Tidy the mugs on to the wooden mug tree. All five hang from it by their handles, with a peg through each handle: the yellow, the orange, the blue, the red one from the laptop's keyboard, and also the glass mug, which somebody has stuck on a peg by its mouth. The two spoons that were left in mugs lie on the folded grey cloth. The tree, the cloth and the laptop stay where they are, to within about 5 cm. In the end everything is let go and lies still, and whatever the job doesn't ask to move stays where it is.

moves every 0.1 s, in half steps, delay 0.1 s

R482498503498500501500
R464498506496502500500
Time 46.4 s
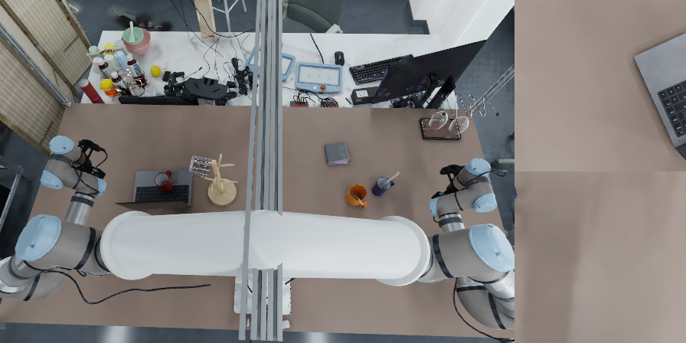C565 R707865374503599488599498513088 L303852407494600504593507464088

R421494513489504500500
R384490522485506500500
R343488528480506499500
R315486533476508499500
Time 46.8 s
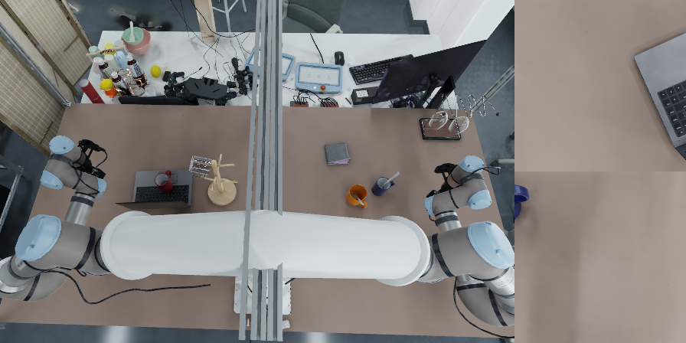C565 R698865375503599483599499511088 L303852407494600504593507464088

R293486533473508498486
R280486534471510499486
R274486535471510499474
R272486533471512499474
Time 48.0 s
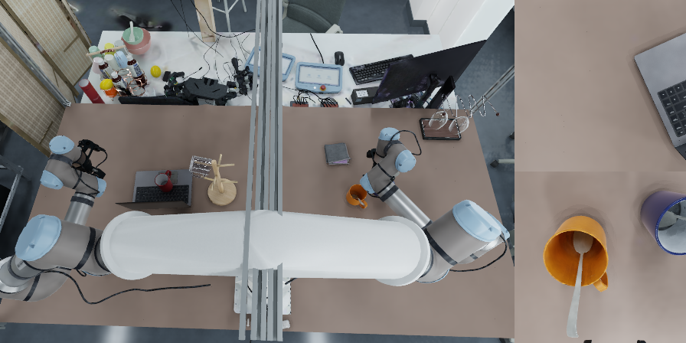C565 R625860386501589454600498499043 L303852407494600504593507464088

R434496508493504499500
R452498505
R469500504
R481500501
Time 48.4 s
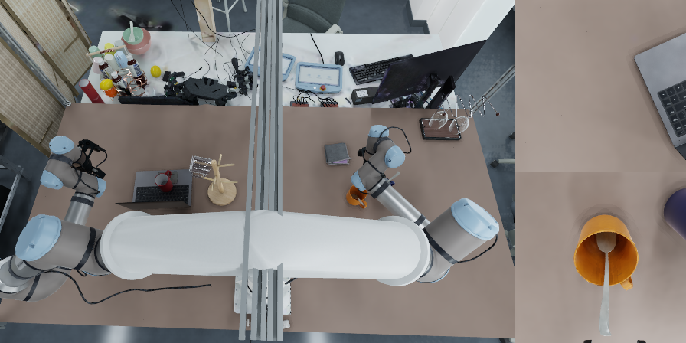C565 R618860387501588452600498498043 L303852407494600504593507464088

R489500500
R494500500
R496500500
hold
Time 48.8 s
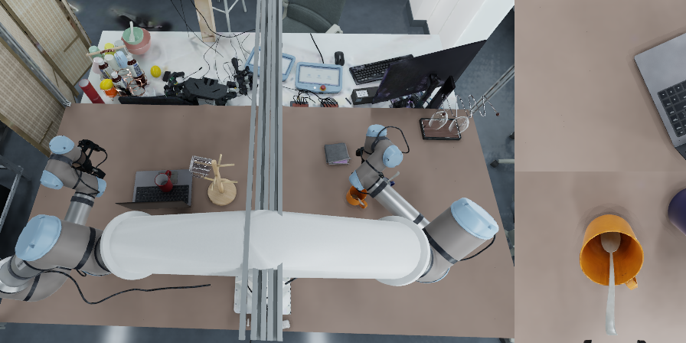C565 R617860388501587451600498498043 L303852407494600504593507464088

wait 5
R503512497501508502500
R506522493501516502500
R508546484502524504500
R511566474503528503500
R509572468503522501500
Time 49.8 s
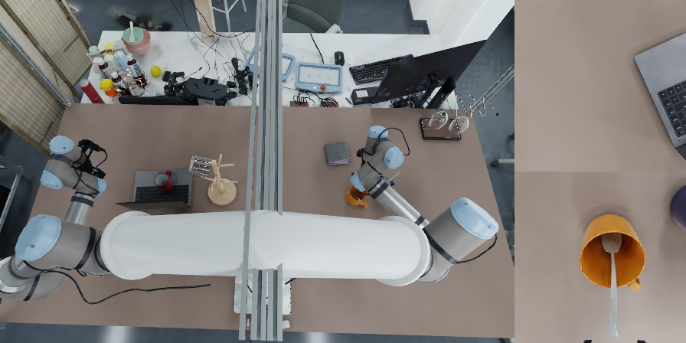C565 R617863387497588452600499491043 L303852407494600504593507464088

R505572465503516501500
R503568464500508500500
R499564466
R499556470
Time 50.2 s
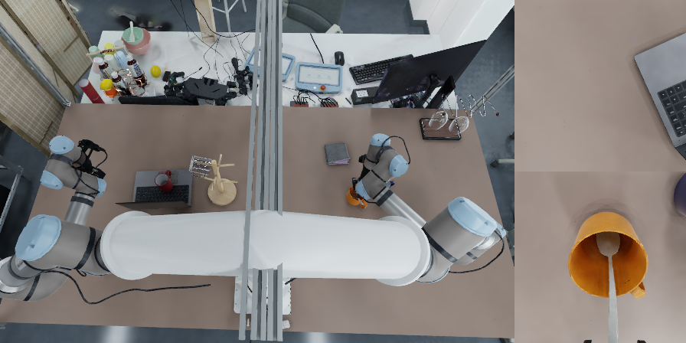C565 R617872383493588453599499485043 L303852407494600504593507464088

R499550472
R500540478
R499530483
R502520488
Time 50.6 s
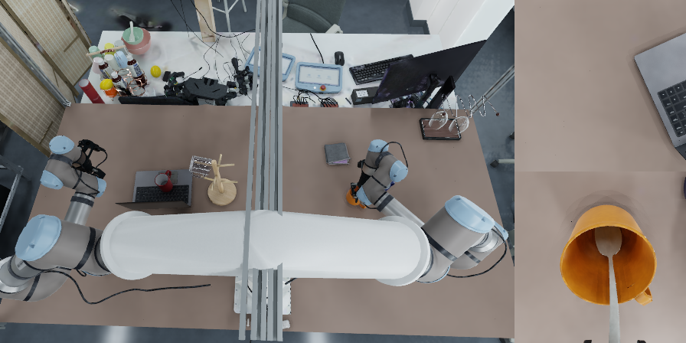C565 R617877380493588453599499485043 L303852407494600504593507464088

R501512493
R502508495
R501504497
hold
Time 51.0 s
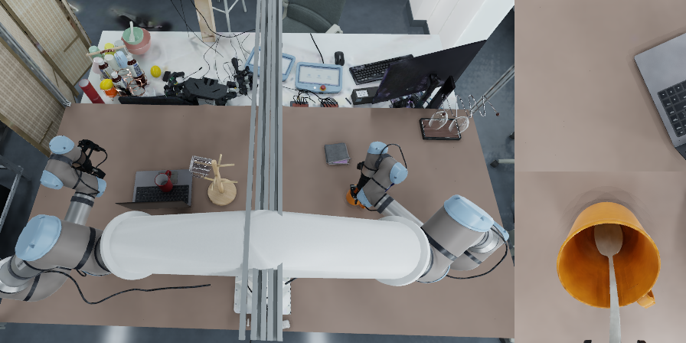C565 R617879379493588453599499485043 L303852407494600504593507464088

hold
hold
hold
R500500500500500500460
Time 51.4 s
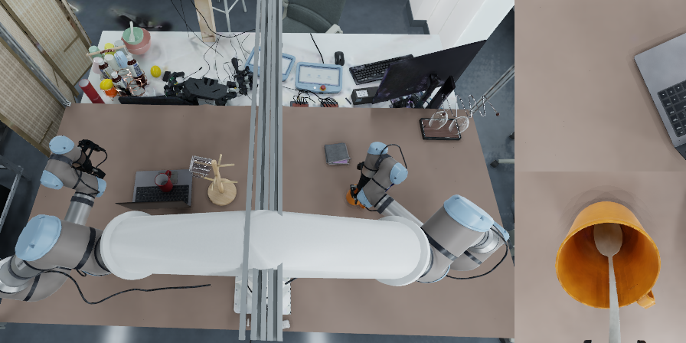C565 R617879379493588453599499484043 L303852407494600504593507464088

R500498500500500500460
R500500500500500500460
hold
R500500500500500500471
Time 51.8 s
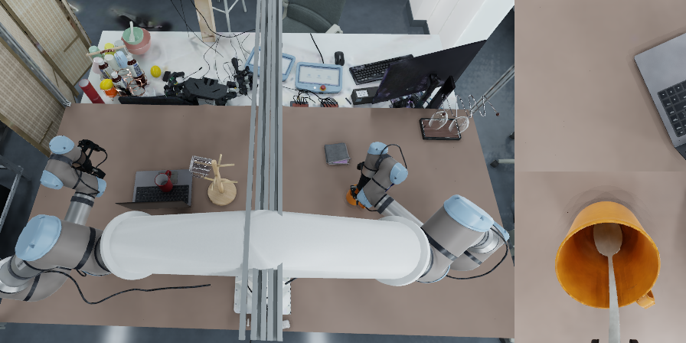C565 R617879379493588453599499484014 L303852407494600504593507464088

R500498500500500500486
R501498502500500500488
R501498502500500500488
R499478498500500500488
R500460496
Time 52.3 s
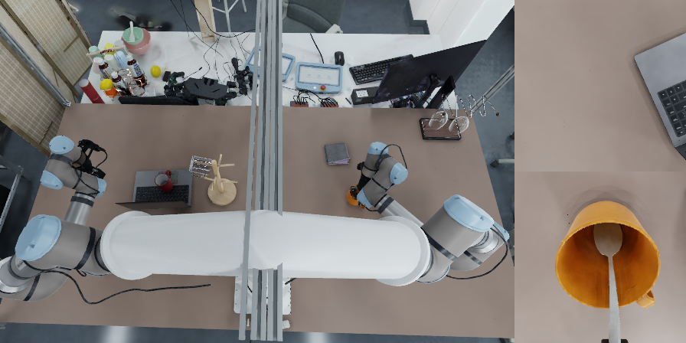C565 R617879378493588452599499484012 L303852407494600504593507464088

R498422490
R496392484
R495380483
R495376483
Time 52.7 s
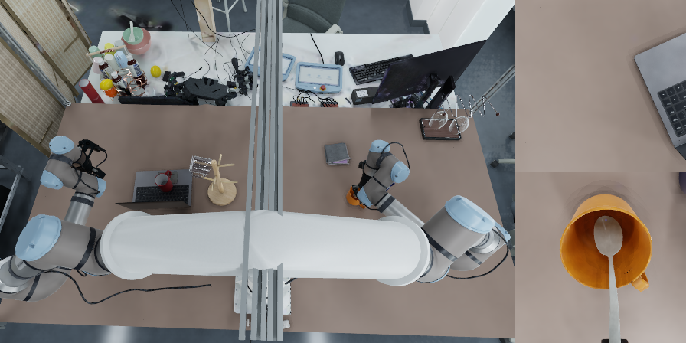C565 R617870377493588452599499484012 L303852407494600504593507464088

R496392484
R495408489502500499490
R489438515508510494490
R481462543516518487490
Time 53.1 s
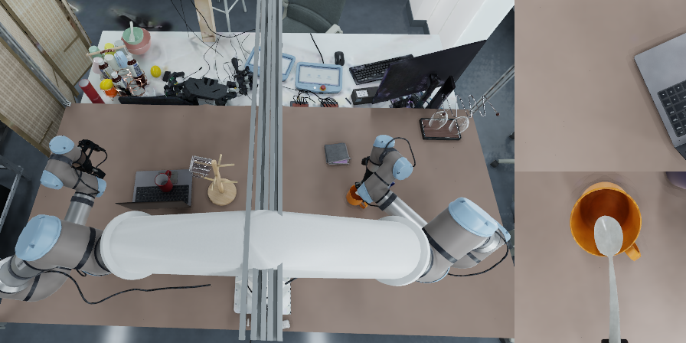C565 R616857375493588452599499484012 L303852407494600504593507464088

R466490585527532476490
R453510623536544466490
R439526661545558458490
R430540687550566453490
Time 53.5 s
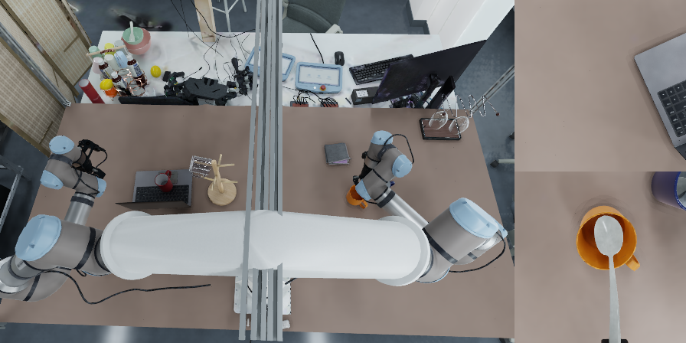C565 R612856386498593463595491470012 L303852407494600504593507464088

R423548702553574450490
R418554711555578449490
R419570707548582454490
R418586700540584460490
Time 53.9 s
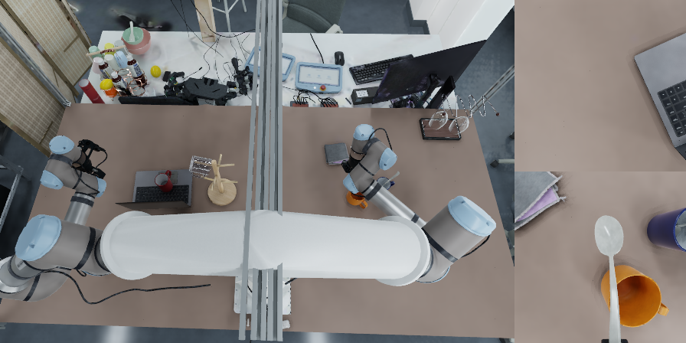C565 R604862410510598483577481440012 L303852407494600504593507464088

R420608689535588464490
R422626677535592468490
R426630667537588470490
R428630657541584468490
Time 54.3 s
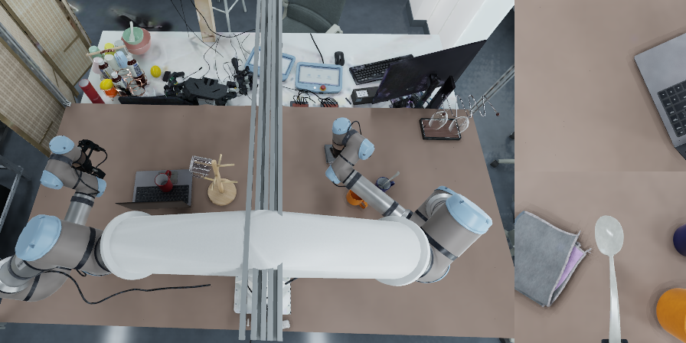C565 R595876433521598492547483413012 L303852407494600504593507464088

R437616641540574471490
R443602625537564474490
R455588596530548479490
R466578570524534484490
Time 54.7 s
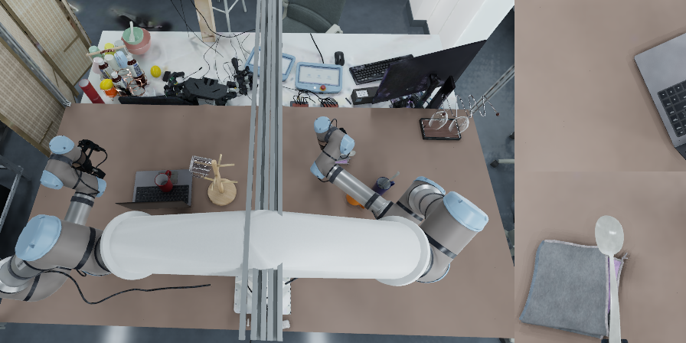C565 R588889449531595499517494402012 L303852407494600504593507464088

R477568544515522489490
R485562526508512494490
R490550513506506498490
R494540507
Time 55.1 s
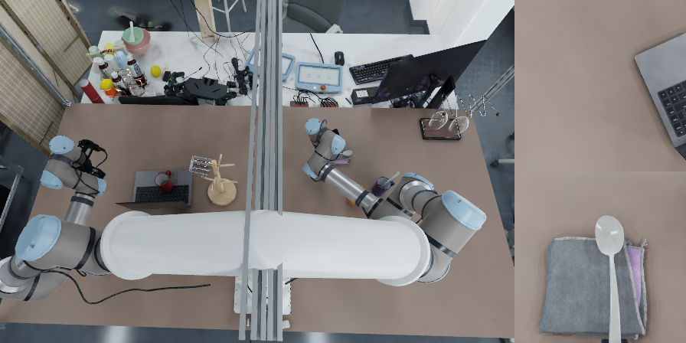C565 R586897455535594502508499400012 L303852407494600504593507464088

R494528502
R494518502
R496510502
R496504502
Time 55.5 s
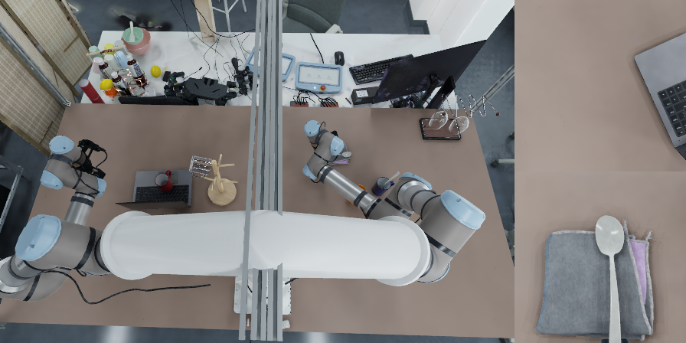C565 R586901455535593502507500400012 L303852407494600504593507464088

R496502500
R496502500
R496502500
hold
hold
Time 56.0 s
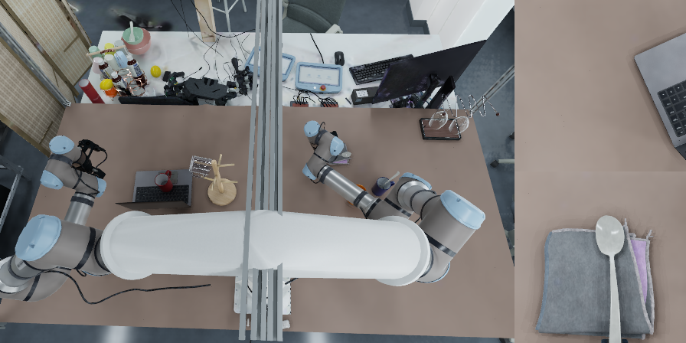C565 R585901455535593503507500400012 L303852407494600504593507464088

hold
hold
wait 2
R500498500500500500514
R500498500500500500513
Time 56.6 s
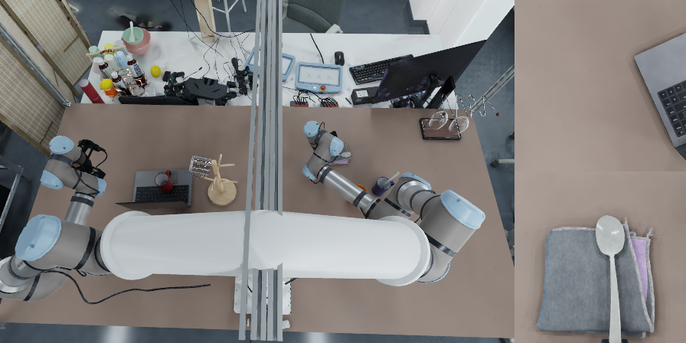C565 R585901455535594503507500400012 L303852407494600504593507464088

R500498500500500500513
R500498500500500500513
R498478501500500500506
R496458502
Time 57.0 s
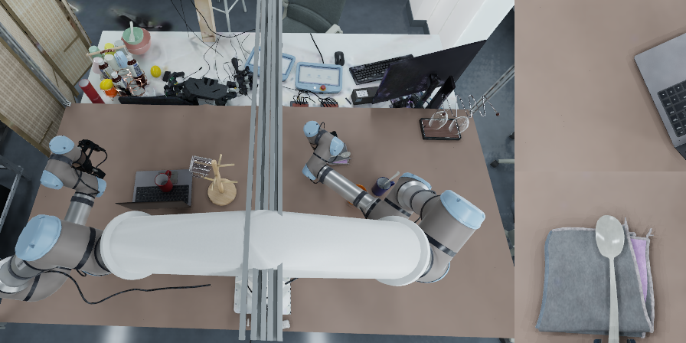C565 R585901455535593503507500400025 L303852407494600504593507464088

R494432500
R493408503
R508402492505516502500
R522402485510532503500
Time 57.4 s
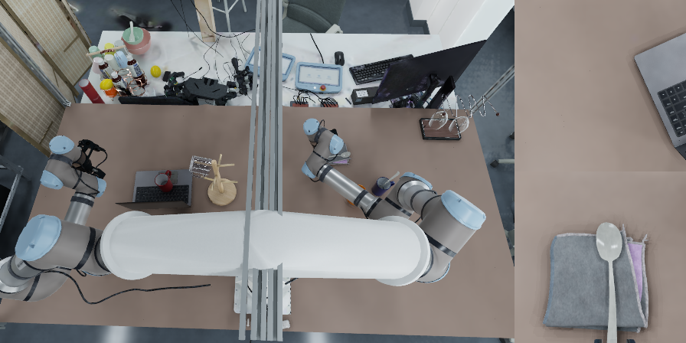C565 R584893455535593503507500400025 L303852407494600504593507464088

R547404472518558506500
R571410458525578507500
R585416450529594508500
R596420445532602509500
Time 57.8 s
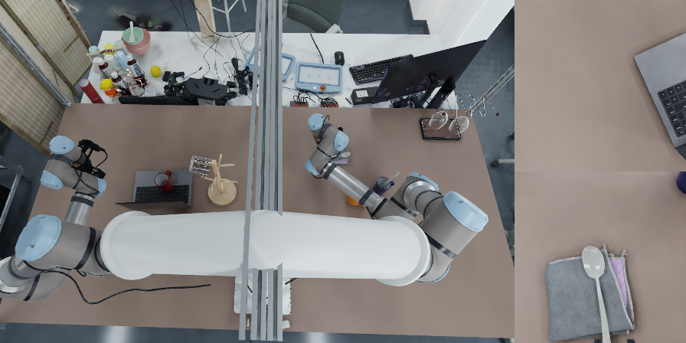C565 R589881451534594501483508402025 L303852407494600504593507464088

R601428441534608510500
R605434440534610510500
R607440439534612510505
R609446438534612510505
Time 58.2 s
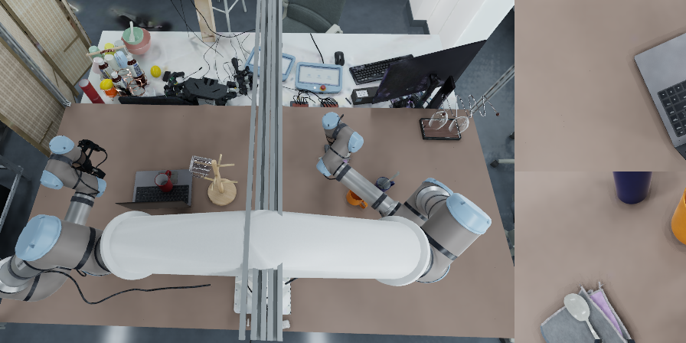C565 R601873444530595501442519421025 L303852407494600504593507464088

R610452437534612510507
R612456436534612510507
R614462436534612510505
R614464436534612510500
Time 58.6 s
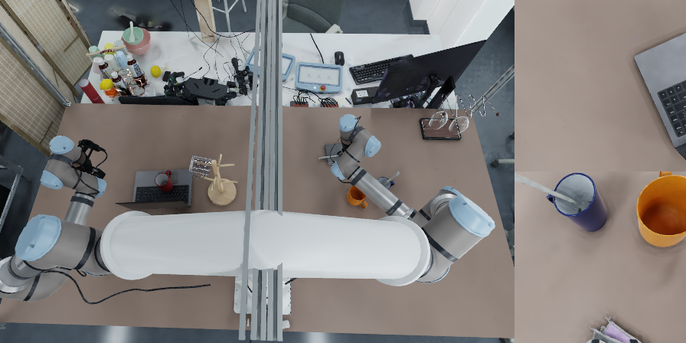C565 R614867436527596501412525460031 L303852407494600504593507464088

R616468435534612510505
R618470434534612510505
R620474433534614510506
R623474430534614510505
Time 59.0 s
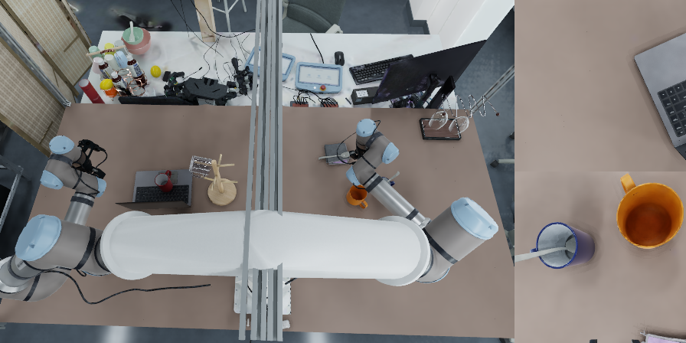C565 R628863429524597503403524507035 L303852407494600504593507464088

R624476429536614509506
R624476429536612509506
R623474430534608510500
R617474432534604508500
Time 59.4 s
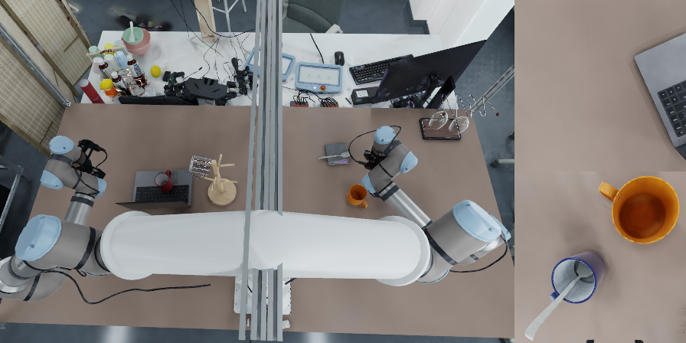C565 R642861420523597506417516554040 L303852407494600504593507464088

R603476440529592508500
R589478448525580507500
R570482460519562505500
R556486468515550505500
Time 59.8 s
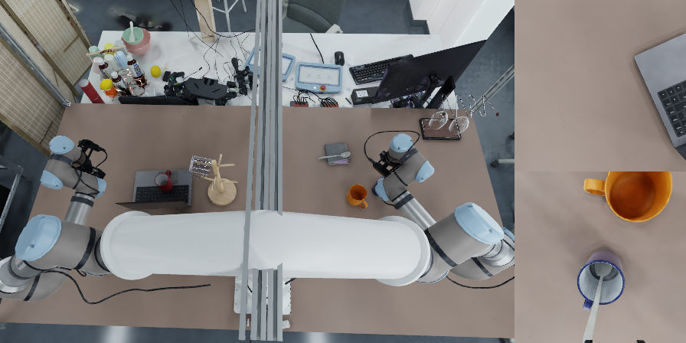C565 R654858413523597509443506582042 L303852407494600504593507464088

R540490477512536504500
R530492483510526503500
R520494490505516502500
R513496495503510501500
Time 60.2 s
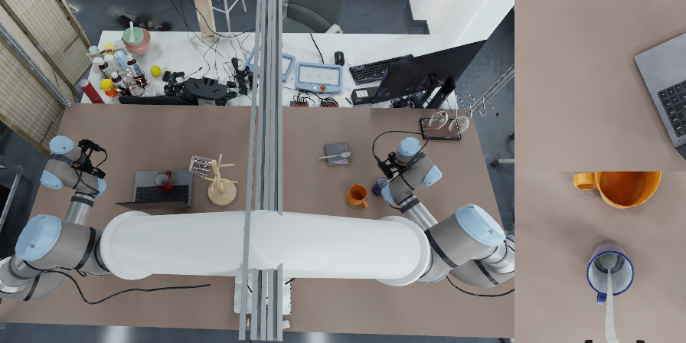C565 R659857411523597510455501589042 L303852407494600504593507464088

R507498497
R506498498
R504500498
hold
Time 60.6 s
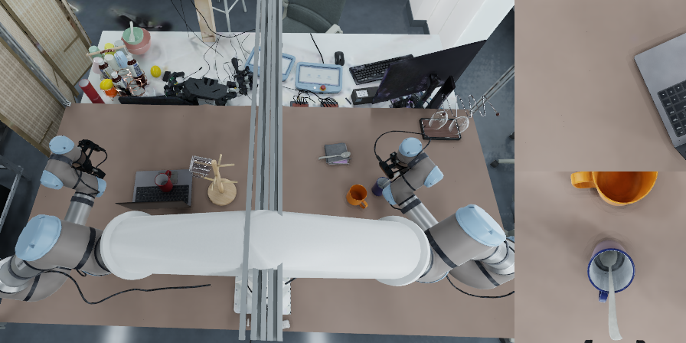C565 R660856410523597510457500590042 L303852407494600504593507464088

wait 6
R502520504503494501500
R506538508504490500500
R509564511504488500500
R512582514504490500500
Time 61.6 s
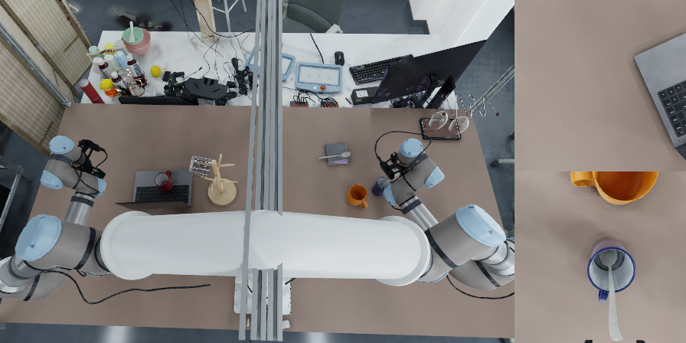C565 R660859411522597512455499589042 L303852407494600504593507464088

R514586514502492499500
R516586513
R515578511
R515570509
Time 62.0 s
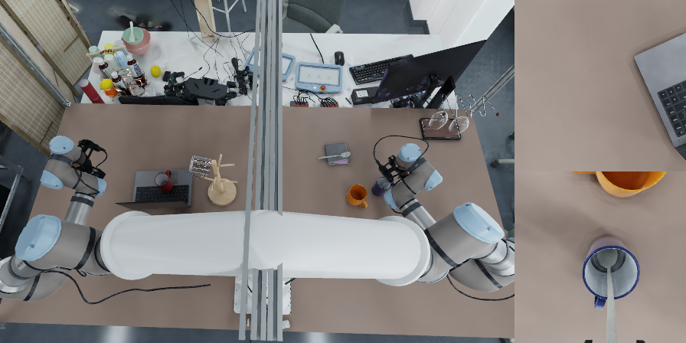C565 R662869413522597514453498588042 L303852407494600504593507464088

R511556506
R509544505
R504530505
R502518504
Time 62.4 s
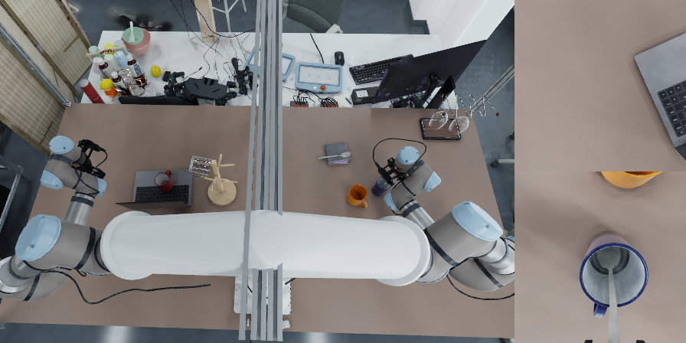C565 R664875413522597513452499588042 L303852407494600504593507464088

R499510503
R498506501
R498502501
R498502501
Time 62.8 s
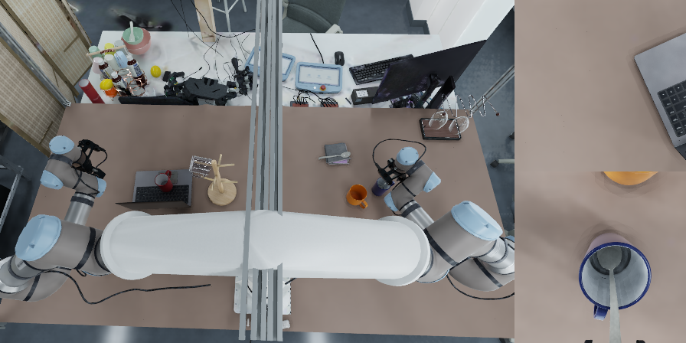C565 R664877414522597513452499588042 L303852407494600504593507464088

hold
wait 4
R500498500500500500460
R500498500500500500460
R500498500500500500460
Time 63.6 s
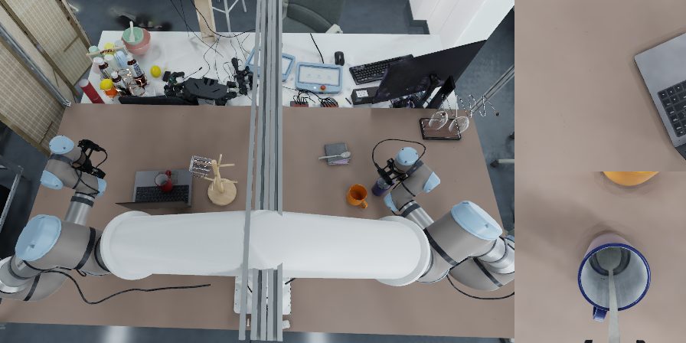C565 R664877414522597514452499588042 L303852407494600504593507464088

hold
R500498500500500500472
R498498501501500502488
R500498500501500502489
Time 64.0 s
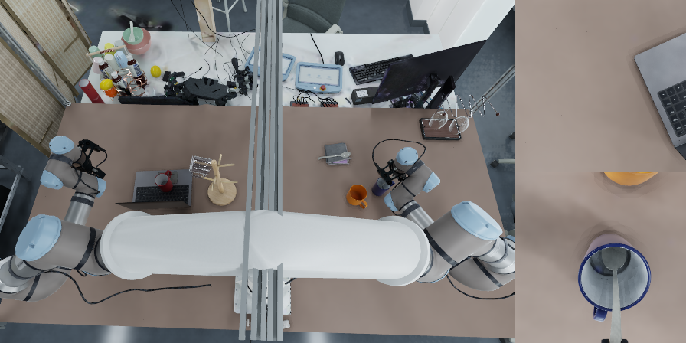C565 R664877414522597513452499588012 L303852407494600504593507464088

R500498500501500502489
R503480501
R507462501
R512426504
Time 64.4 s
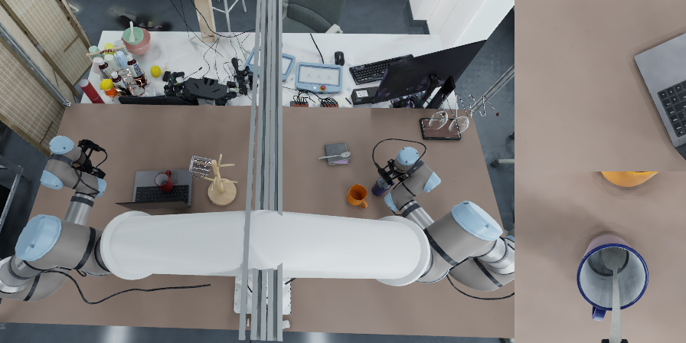C565 R664875414521597514452498588012 L303852407494600504593507464088

R518396506
R518380508
R519374509
R511388511
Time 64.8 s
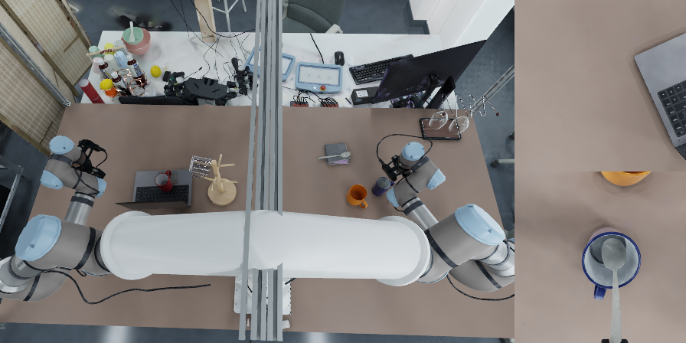C565 R666863415521597514452498588012 L303852407494600504593507464088

R505406513497496499490
R477428527492484497490
R448448543488470496490
R409466563480448493490
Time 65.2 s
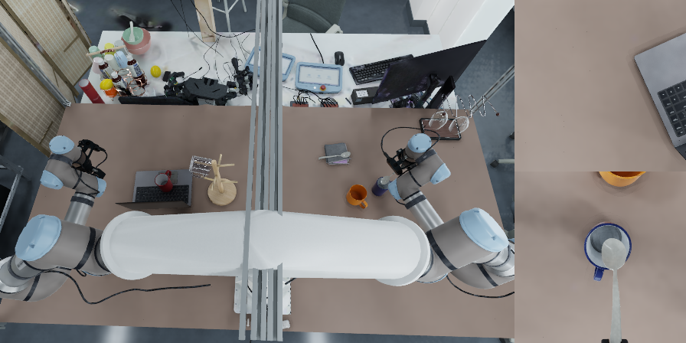C565 R665852417521597513449500586012 L303852407494600504593507464088

R378478583473430492490
R361496592465416488490
R347508596458406487490
R346522594455400484490
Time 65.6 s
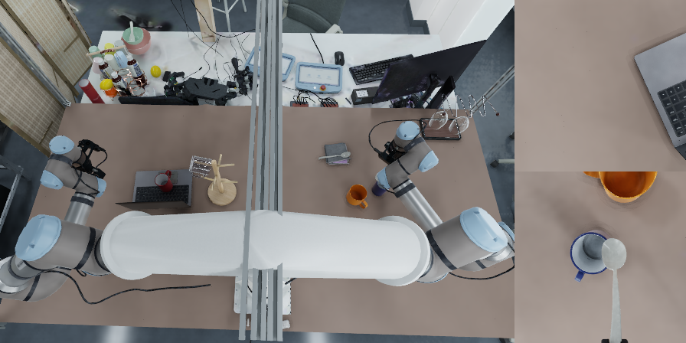C565 R651850427522597508426511567012 L303852407494600504593507464088

R351532590452398483490
R359542584452396483490
R365550577451396481490
R374558571451396481490
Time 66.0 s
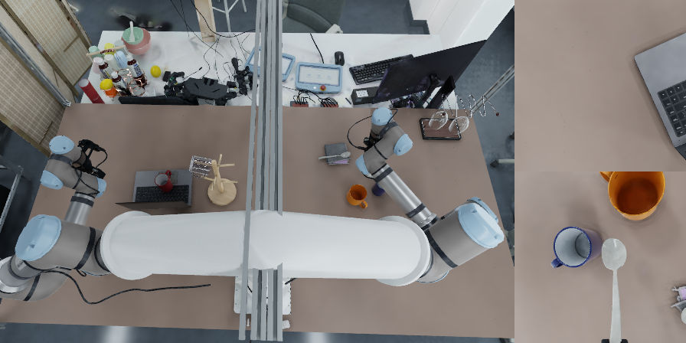C565 R634853438527596500407526526012 L303852407494600504593507464088

R380564567449396480490
R387570562449398480490
R393574559448398478490
R397578555448398478490
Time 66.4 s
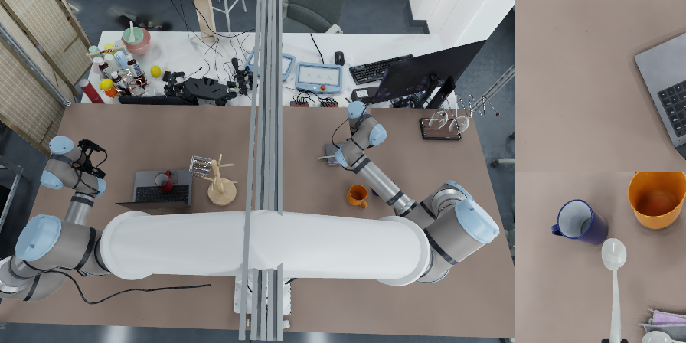C565 R620861447536593494408534479012 L303852407494600504593507464088

R401582554448398478490
R404586550448398478490
R404588550448398478490
R404590550446398479490
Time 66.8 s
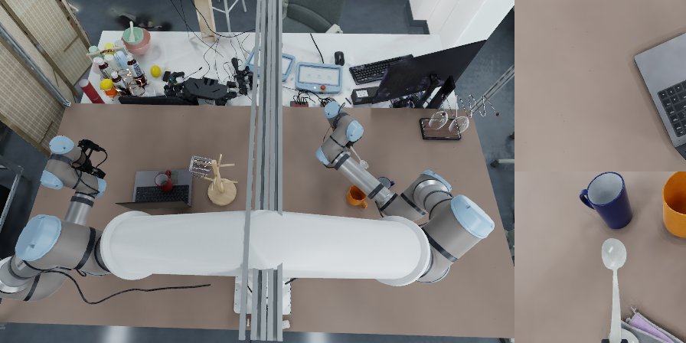C565 R608871453548588492430532436012 L303852407494600504593507464088

R404590550446398479490
R404590550447398476490
R402592551447400476490
R408588549452408479490
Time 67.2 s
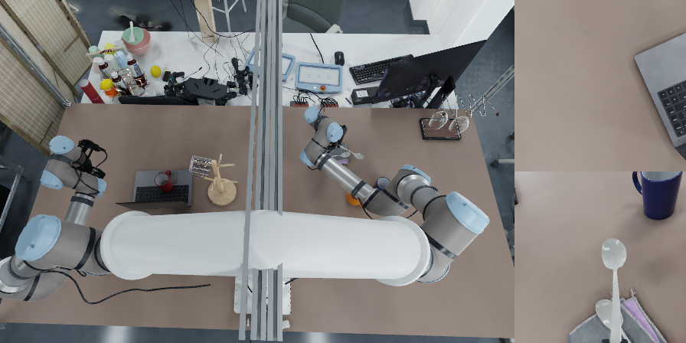C565 R597881460558581496466520408012 L303852407494600504593507464088

R411584547455414480490
R428578536465434484490
R444574527474450489490
R463566515484468492490
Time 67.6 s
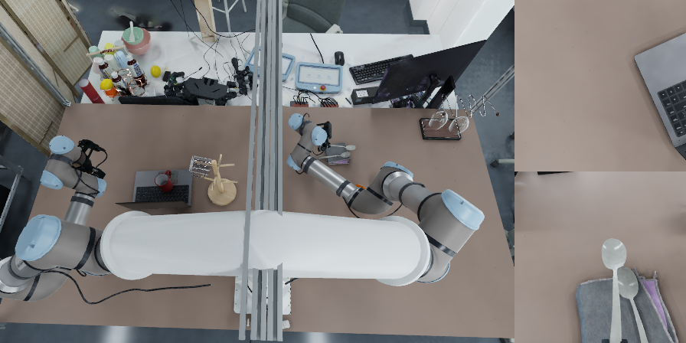C565 R588891466564577503499504400012 L303852407494600504593507464088

R477562507490482496490
R486552502495490498490
R491542499497494499490
R495530498
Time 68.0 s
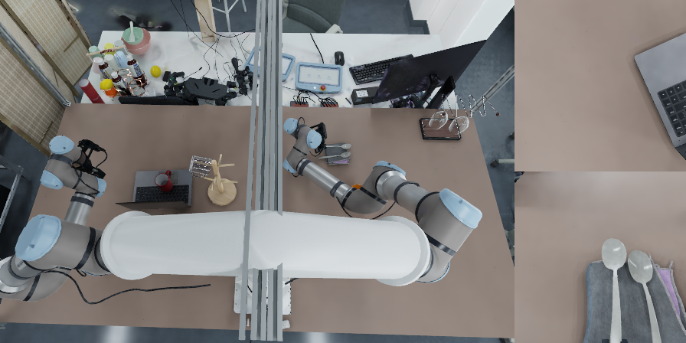C565 R585898467565576504507500400012 L303852407494600504593507464088

R497518497
R497512497
R497506497
R497504497
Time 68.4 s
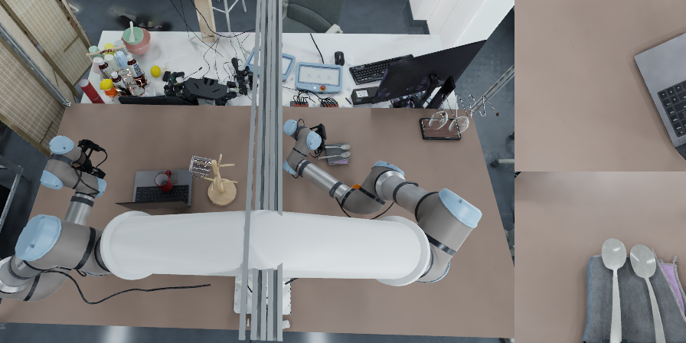C565 R585900467565576505507500400012 L303852407494600504593507464088

R497504497
R497504497
R497502497
hold
hold
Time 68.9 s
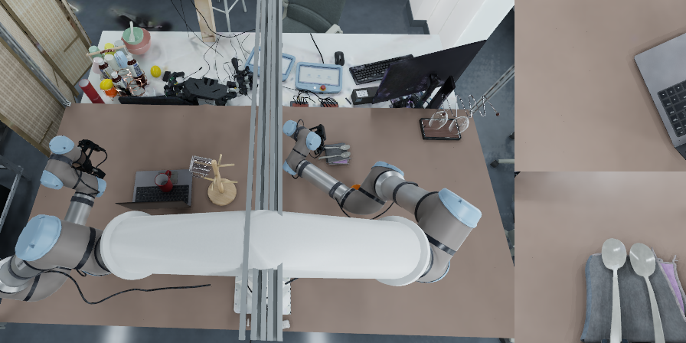C565 R585900466565576505508500400012 L303852407494600504593507464088

hold
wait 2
R501498502500502500514
R501498502500502500513
R499498503500500500513
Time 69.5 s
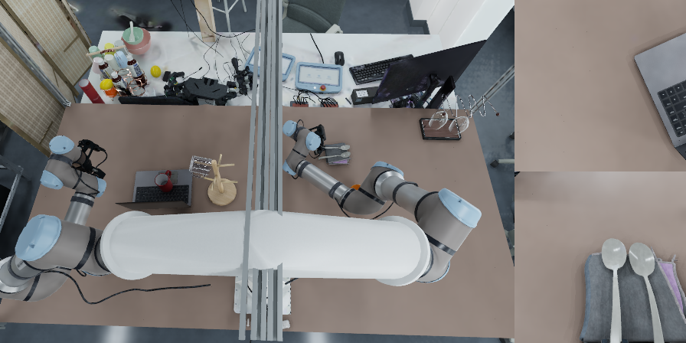C565 R585900466565576505508500400012 L303852407494600504593507464088

R501498502500500500513
R498480501500500500506
R494460500
R489438500
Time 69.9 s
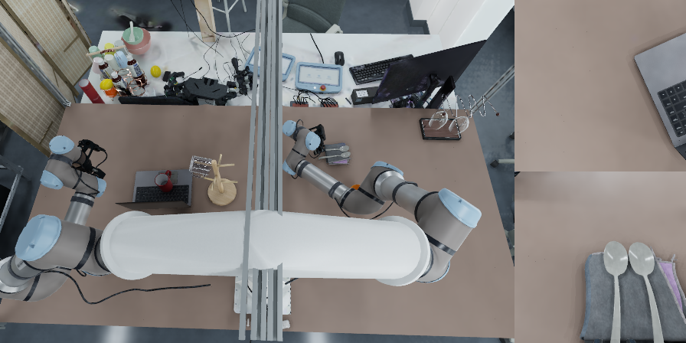C565 R584899466565576505508500400025 L303852407494600504593507464088

R487422499
R497426482502506506500
R504434468506512510500
R523444430514526524500
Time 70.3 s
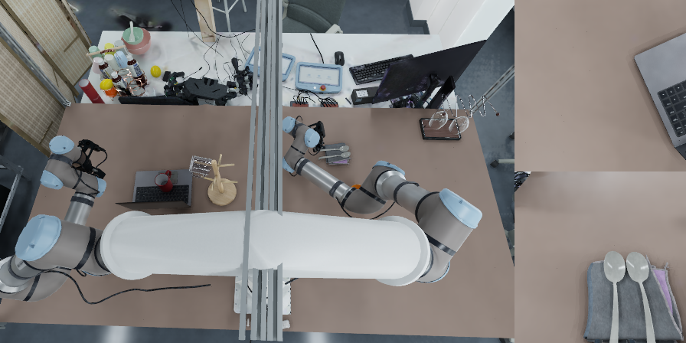C565 R582890465564576505507500400025 L303852407494600504593507464088

R537450396522540537500
R554454357529554551500
R565454328536564561500
R573452305539572568500
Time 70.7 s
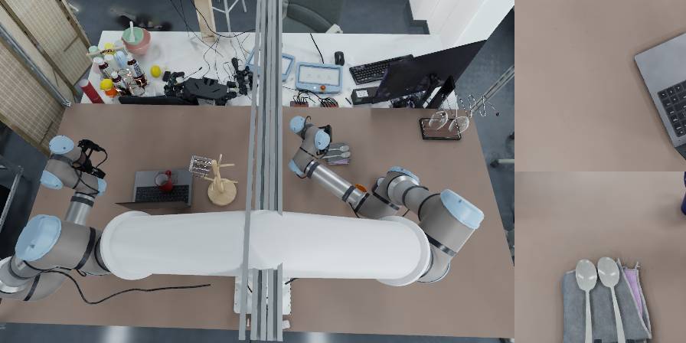C565 R587885453551586503488510401025 L303852407494600504593507464088

R579450292540576572500
R579450288541578574500
R580450285542578576500
R575450294536572572507
